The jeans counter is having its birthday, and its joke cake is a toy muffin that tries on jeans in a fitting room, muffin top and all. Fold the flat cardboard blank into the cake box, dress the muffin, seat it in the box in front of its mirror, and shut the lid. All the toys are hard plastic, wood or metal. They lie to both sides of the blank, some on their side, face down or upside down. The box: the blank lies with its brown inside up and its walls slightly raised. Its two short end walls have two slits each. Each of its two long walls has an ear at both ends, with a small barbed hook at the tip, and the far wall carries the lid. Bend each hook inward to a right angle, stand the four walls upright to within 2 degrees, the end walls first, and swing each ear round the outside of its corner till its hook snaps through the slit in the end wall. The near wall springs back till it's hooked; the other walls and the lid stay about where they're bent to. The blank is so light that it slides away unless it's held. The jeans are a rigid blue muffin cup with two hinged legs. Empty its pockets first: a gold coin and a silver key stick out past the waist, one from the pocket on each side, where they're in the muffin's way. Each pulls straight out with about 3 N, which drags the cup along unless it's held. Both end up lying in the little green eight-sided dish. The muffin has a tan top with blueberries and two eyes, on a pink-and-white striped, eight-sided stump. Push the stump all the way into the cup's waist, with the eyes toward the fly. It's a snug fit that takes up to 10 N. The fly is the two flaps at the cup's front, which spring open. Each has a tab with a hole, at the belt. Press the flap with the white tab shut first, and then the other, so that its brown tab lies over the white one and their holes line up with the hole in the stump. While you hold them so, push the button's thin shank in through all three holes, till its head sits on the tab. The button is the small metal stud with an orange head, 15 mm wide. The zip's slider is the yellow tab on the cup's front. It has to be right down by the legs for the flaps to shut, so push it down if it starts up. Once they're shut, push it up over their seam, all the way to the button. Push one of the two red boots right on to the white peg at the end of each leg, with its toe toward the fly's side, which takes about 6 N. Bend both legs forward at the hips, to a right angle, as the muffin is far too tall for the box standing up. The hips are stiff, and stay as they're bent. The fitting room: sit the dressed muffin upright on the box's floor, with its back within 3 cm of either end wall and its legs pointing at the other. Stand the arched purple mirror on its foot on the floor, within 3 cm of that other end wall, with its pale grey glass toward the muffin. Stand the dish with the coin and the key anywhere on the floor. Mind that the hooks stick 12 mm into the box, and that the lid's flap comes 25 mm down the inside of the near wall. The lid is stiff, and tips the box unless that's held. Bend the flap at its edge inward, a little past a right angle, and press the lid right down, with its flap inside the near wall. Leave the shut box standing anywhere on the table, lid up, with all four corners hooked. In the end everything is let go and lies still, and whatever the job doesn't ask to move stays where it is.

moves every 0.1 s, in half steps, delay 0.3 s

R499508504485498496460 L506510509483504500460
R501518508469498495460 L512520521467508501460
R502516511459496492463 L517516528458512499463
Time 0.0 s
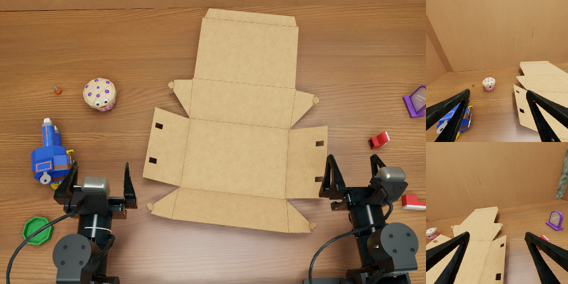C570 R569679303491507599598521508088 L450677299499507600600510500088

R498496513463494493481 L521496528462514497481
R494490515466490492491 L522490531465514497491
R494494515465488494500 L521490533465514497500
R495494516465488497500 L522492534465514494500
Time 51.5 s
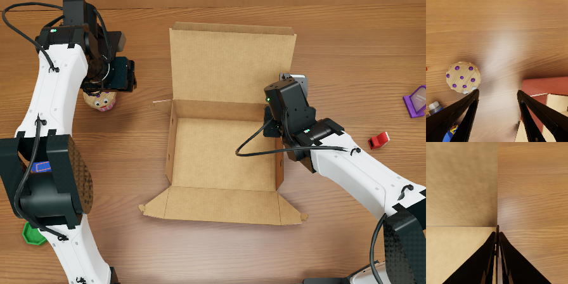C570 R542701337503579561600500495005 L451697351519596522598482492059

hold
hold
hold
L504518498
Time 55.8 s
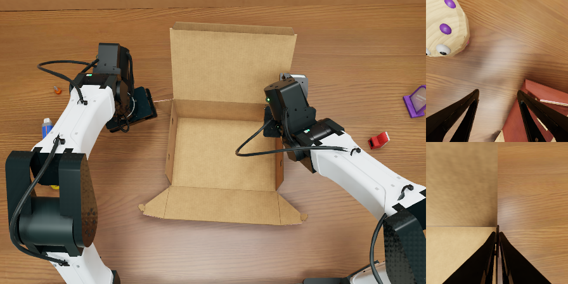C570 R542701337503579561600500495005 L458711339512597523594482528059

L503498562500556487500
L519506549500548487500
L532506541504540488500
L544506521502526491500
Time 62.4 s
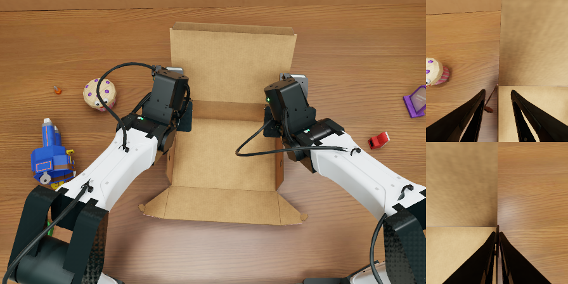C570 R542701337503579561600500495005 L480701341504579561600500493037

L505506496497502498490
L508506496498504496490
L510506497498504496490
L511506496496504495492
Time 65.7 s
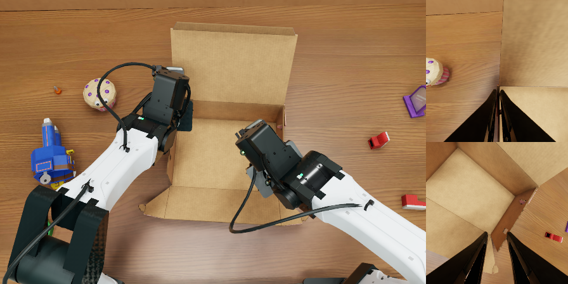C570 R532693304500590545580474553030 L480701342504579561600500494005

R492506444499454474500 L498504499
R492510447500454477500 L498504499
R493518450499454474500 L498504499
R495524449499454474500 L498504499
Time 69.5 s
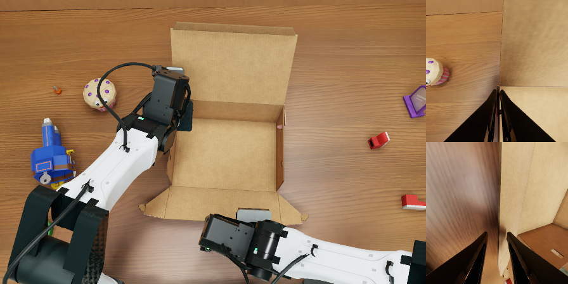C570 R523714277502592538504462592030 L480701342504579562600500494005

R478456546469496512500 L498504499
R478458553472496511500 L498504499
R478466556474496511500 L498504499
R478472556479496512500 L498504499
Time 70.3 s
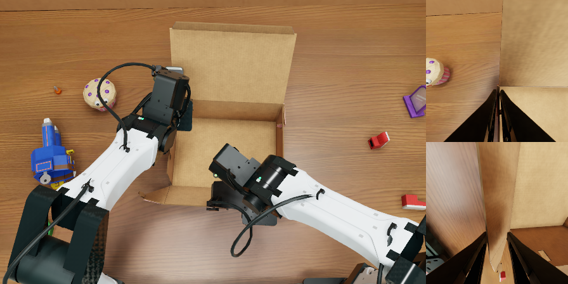C570 R526707287505599509505490599030 L480701342503578562600501494005

R487486530491500508500
R487488528491500508500
R487486528490500510500
R489488529488502509500
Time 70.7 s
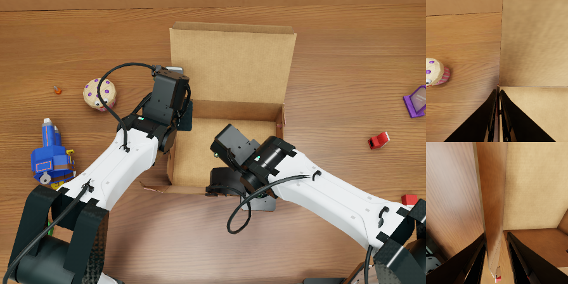C570 R526706292505600506504494600030 L480701342503578562600501494005

R488488523491502508500
R487488518496500509500
R486488512498500509500
R487488510498502509500
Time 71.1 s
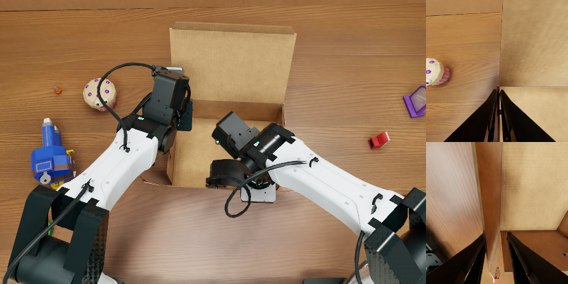C570 R525706295504600502504498600030 L480701342503578562600501494005

R488488509497502508500
R488488509497502508500
R488490509497502508500
R492492504498502506500
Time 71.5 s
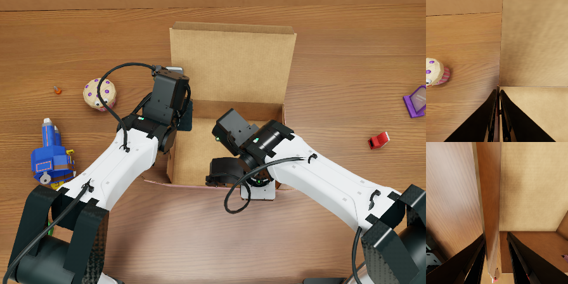C570 R525706296504600501503499600030 L480701342503578562600501494005

R497496500
hold
hold
R500500503500500500495
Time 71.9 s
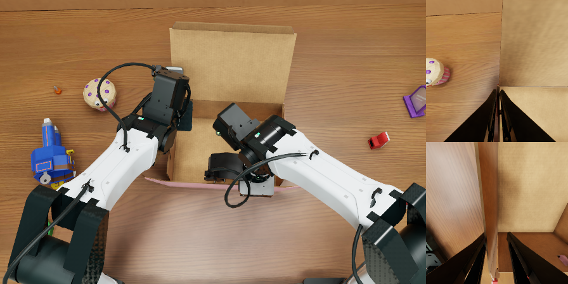C570 R524705297500600500504500600030 L480701342503578562600501494005

R501502506500500500495
R501502506501500498490
R502502504501500498490
R502502504501500498490
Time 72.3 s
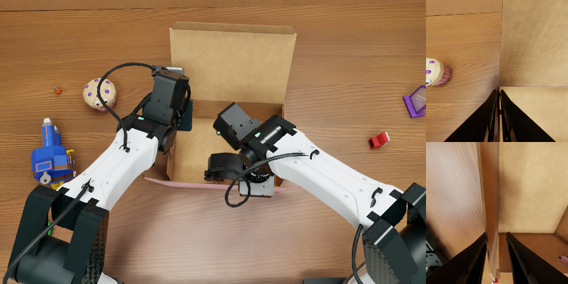C570 R524705297500600499505501600027 L480701342503578562600501494005

R503504502501500498491
R502504504501500498493
R503504502501500498495
R503502502501500498495
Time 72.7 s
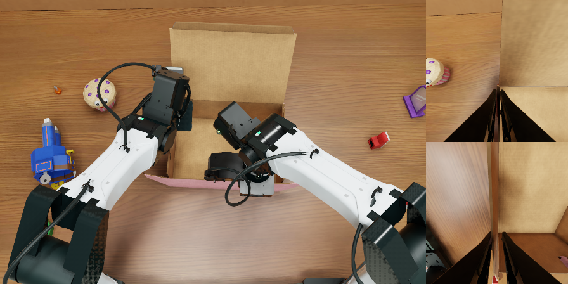C570 R524705297500600499505501600012 L480701342503578562600501494005

R503502502
hold
hold
R502502501501500498505
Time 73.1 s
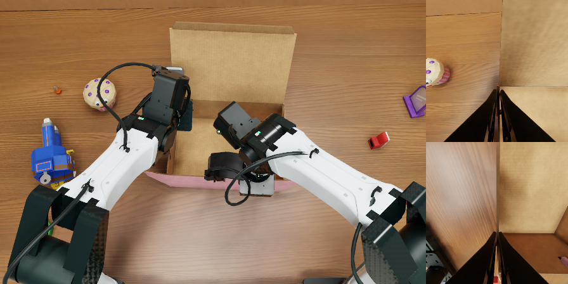C570 R524705297500600499505501600003 L480701342503578562600501494005

hold
L500500500500500500540
L500500500500500500540
L502486511505498496538
L502460524514494495518
L502460524514494495508
L502460524514494495500
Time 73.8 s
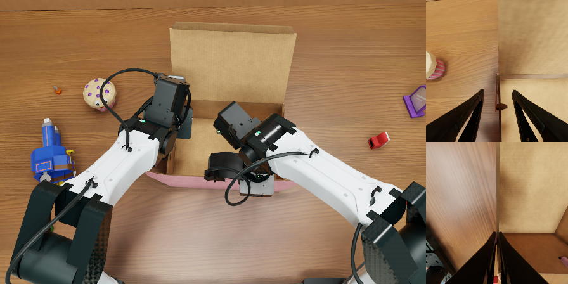C570 R524705297500600499505501600003 L479706338503583556600502491048

L502462521512494497500
L501466518510494497500
L499452512508496499500
L495440506506496499500
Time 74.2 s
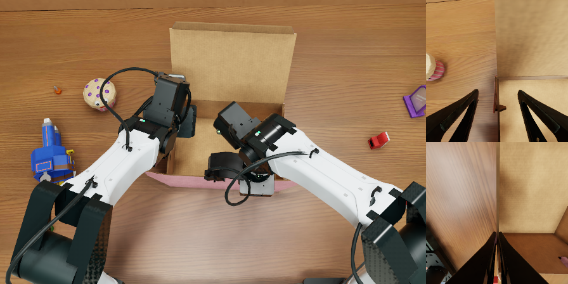C570 R524705297500600499505501600003 L480705339504582557600501491061

L494432501
L497432500
L497456500
L496482499
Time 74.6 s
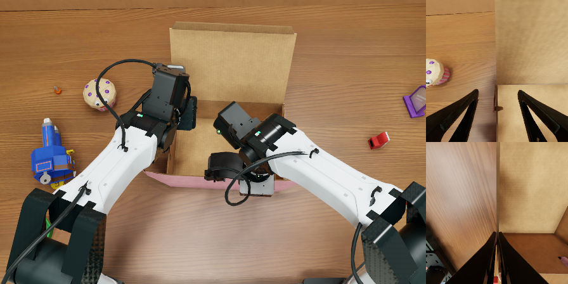C570 R524705297500600499505501600003 L480697341505580560600500492061

L476504472485502506500
L455514447473506510500
L456506452476508509500
L455498454476512505500
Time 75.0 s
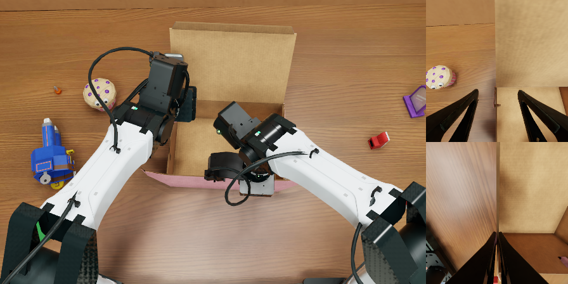C570 R524705297500600499505501600003 L480690341505579561600500493061

L456504445472516504500
L461506449473516502500
L462504447474516498500
L459504442471516496500
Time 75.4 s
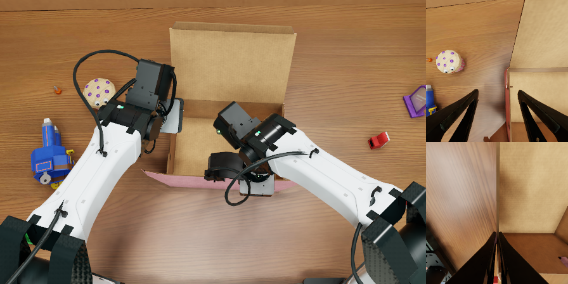C570 R524705297500600499505501600003 L472691332501588548600504492061

L460506443471514496500
L462504444473512492500
L460506440471510489500
L460506440472508487500
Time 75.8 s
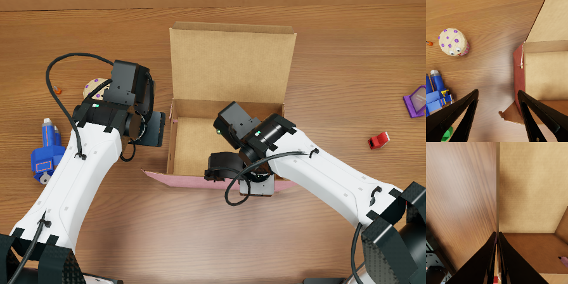C570 R524705297500600499505501600003 L464692322501595532599503488061

L461504441475506484500
L463506440474504481500
L465504444477504480500
L474514451480502480500
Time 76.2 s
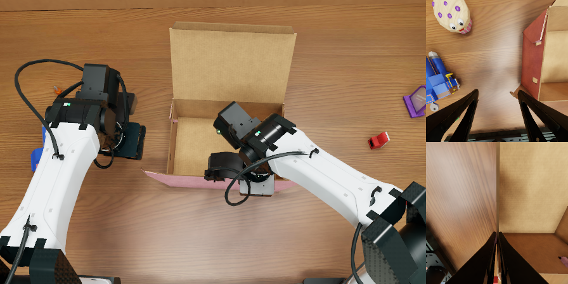C570 R524705297500600499505501600003 L455693312504599516599497489061

L485520459484502481500
L491524461484502481500
L499526462485502484500
L508534466487504488500
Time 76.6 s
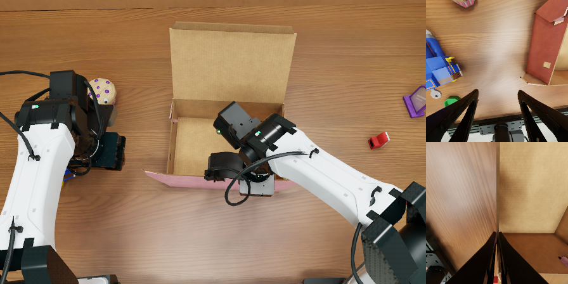C570 R524705297500600499505501600003 L448693305511599506599490493061

L516538472487504490500
L518538473487504490500
L516536479490504493500
L517538480490504493500
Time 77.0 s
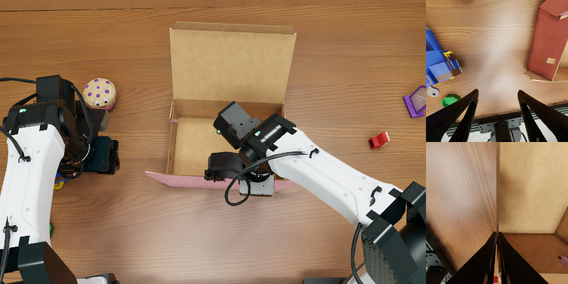C570 R524705297500600499505501600003 L446694302515599503599485495061

L516540479490504493500
L516536479490504493500
L516530479489504492500
L516526479489504492500
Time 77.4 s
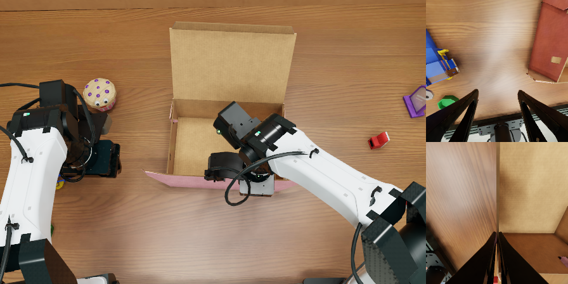C570 R524705297500600499505501600003 L446697302515599503599485495061

L516524482489504492500
L514524481489504492500
L514524481489504492500
L514524481490504493500
L512522484490502493500
L510514490494502495500
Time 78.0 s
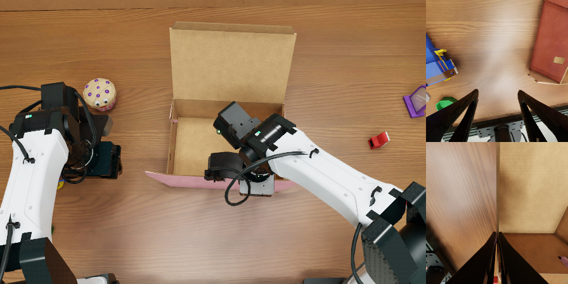C570 R524705297500600499505501600003 L446699301515599503599485495061

L505506496
L502502497
hold
hold
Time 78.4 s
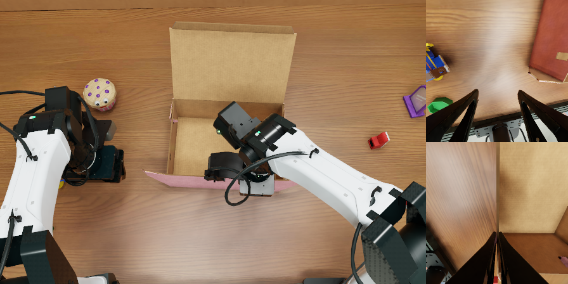C570 R524705297500600499505501600003 L448701299518598499598482495061

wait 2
L507518498
L514534498
L519544494
L521548496
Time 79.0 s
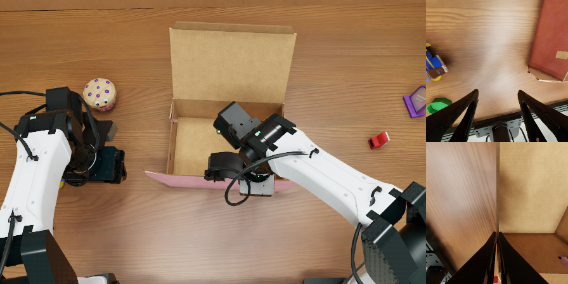C570 R524705297500600499505501600003 L448702299519598499598481494061

L514532495497494500500
L506514495497492500500
L505500506499496502500
L508498513500502500500
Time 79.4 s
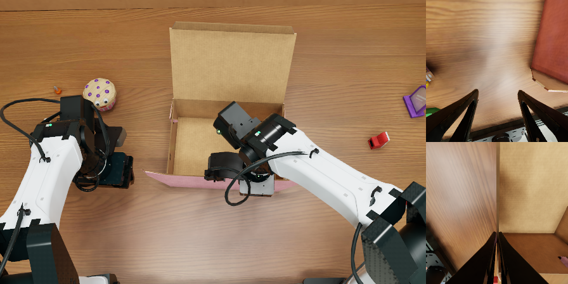C570 R524705297500600499505501600003 L451709299519598499598481491061

L510498520502506501500
L510494527502508501500
L512488534506512502500
L510484537506512502500
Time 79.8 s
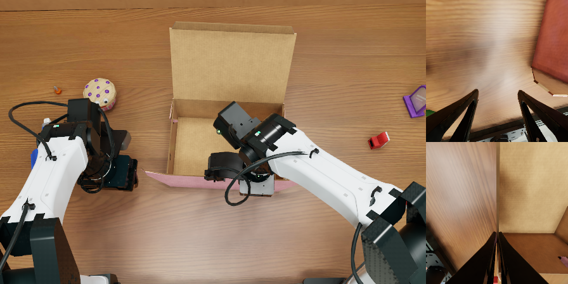C570 R524705297500600499505501600003 L453711298519598496598481491061

L509484534506514502500
L509486534506514502500
L511488533506516502500
L510488530504516501500
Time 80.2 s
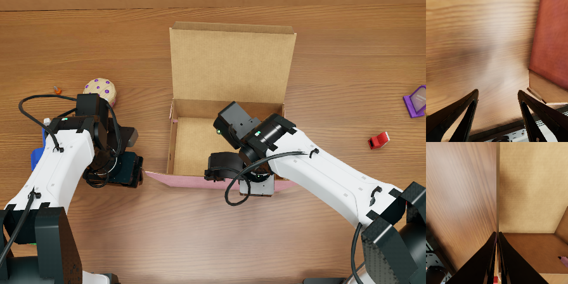C570 R524705297500600499505501600003 L455711300519598495597481485061

L505488524504512501500
L504486521503516502500
L508486523503520502500
L511488526506526502500
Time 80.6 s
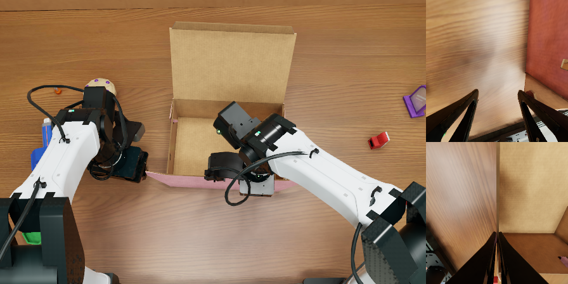C570 R524705297500600499505501600003 L457711303518598494596481477061

L512488524506528502500
L508488519504520501500
L508488516503512500500
L508488513503506500500
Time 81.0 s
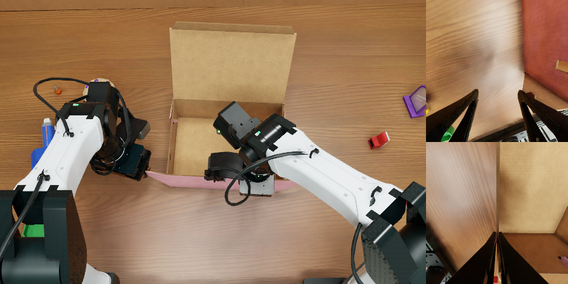C570 R524705297500600499505501600003 L458711305517598493593481468061

L506488512
L506488512
L506488512
L506490512
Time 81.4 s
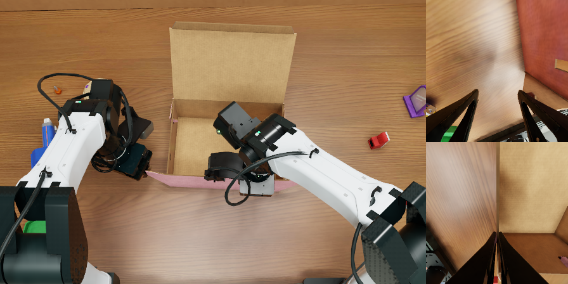C570 R524705297500600499505501600003 L458711306516598492591482463061

L507492508
L505496504
L504498501
L504498501
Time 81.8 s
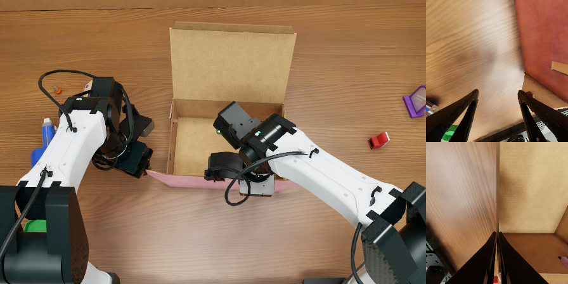C570 R524705297500600499505501600003 L458710307515599493591483461061

L504498501
L504498501
L504500501
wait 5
L492500504
L481500508
L472498504500496497500
L466498499500492497500
L460496480500478497500
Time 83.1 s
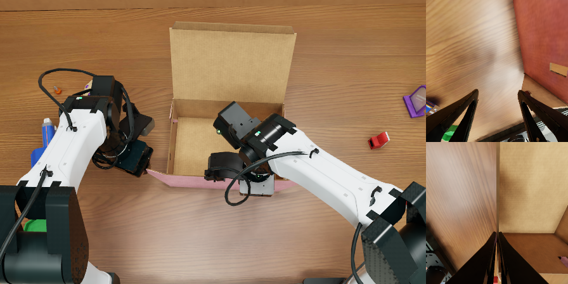C570 R524705297500600499505501600003 L459710308516599493591483461061

L459494462498466499500
L461494441497456500500
L465490437497448500500
L481494446498454503500
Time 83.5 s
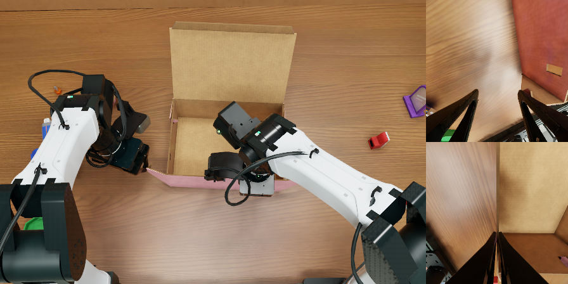C570 R524705297500600499505501600003 L458709307523597493591476466061

L498498456496464505500
L512502474497476508500
L518504489497484510500
L509506504499488512500
